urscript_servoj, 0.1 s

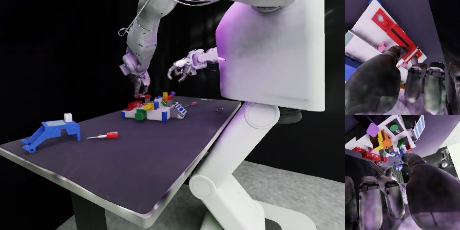R joints 58 -60 21 101 -106 1 12, 443 -114 176, 2 57 -82, -90 -35 -26, 36, tips -41 -72 200, -38 -116 199, -18 -75 99, 1 -78 90, 19 -87 80. L joints 105 -13 -51 61 -126 -22 10, 582 47 97, 50 8 -86, 24 -97 6, 16, tips -41 83 194, -40 108 195, -17 75 101, 3 76 93, 21 82 84. Camera -30 775 243, 47 -85 -26, -88 -48 0
servoj([1.0121, -1.0536, 0.3603, 1.7558, -1.8456, 0.0089, 0.2142]) # right
rq_move(157) # right
set_thumb([-0.041, -0.072, 0.200]) # right
set_index([-0.038, -0.116, 0.199]) # right
set_middle([-0.018, -0.075, 0.099]) # right
set_ring([0.001, -0.078, 0.090]) # right
set_little([0.019, -0.087, 0.080]) # right
servoj([1.8379, -0.2242, -0.8907, 1.0614, -2.1985, -0.3798, 0.1760]) # left
rq_move(211) # left
set_thumb([-0.041, 0.083, 0.194]) # left
set_index([-0.040, 0.108, 0.195]) # left
set_middle([-0.017, 0.075, 0.101]) # left
set_ring([0.003, 0.076, 0.093]) # left
set_little([0.021, 0.082, 0.084]) # left

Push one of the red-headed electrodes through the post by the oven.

rq_move(152) # right
set_thumb([-0.040, -0.073, 0.200]) # right
set_index([-0.037, -0.115, 0.199]) # right
servoj([1.8448, -0.2291, -0.8927, 1.0814, -2.2019, -0.3730, 0.1655]) # left
rq_move(255) # left
